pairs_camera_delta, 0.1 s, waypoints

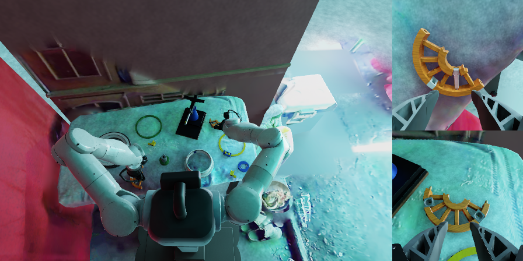R 169 -33 1460, -10 -12 99, 98 -15 9, 32. L -333 260 1288, -11 59 80, 72 60 -34, 44. Camera 1320, 0 -50 -86

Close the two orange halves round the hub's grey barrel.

R: position x=-5 y=+1 z=+22 rotation rx=-0.1 ry=+0.0 rz=+0.2 grip=-11 | L: position x=+0 y=+0 z=+0 rotation rx=-0.2 ry=-0.3 rz=-0.1 grip=+1
